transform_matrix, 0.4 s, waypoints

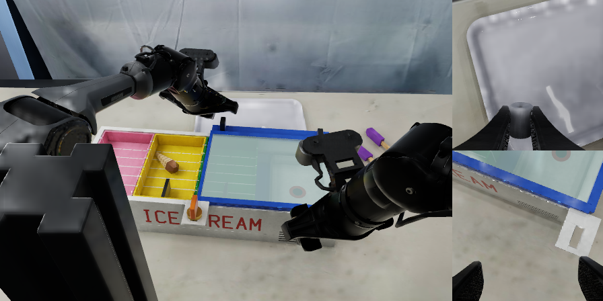R 187 -173 151, 40 15 -91, 35 -94 0, 74. L 550 15 76, 55 -20 -81, -32 -95 1, 16. Camera -157 -48 592, 75 2 -66, 3 -100 0
right matrix: 0.848 0.353 0.395 0.187 0.319 -0.936 0.152 -0.173 0.424 -0.003 -0.906 0.151; gripper: 0.074
left matrix: 0.771 -0.323 0.548 0.550 -0.257 -0.946 -0.196 0.015 0.582 0.010 -0.813 0.076; gripper: 0.016

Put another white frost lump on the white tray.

right matrix: 0.848 0.353 0.396 0.187 0.318 -0.936 0.152 -0.173 0.424 -0.003 -0.906 0.151
left matrix: 0.748 -0.334 0.573 0.567 -0.259 -0.942 -0.211 0.006 0.611 0.009 -0.792 0.053; gripper: 0.000
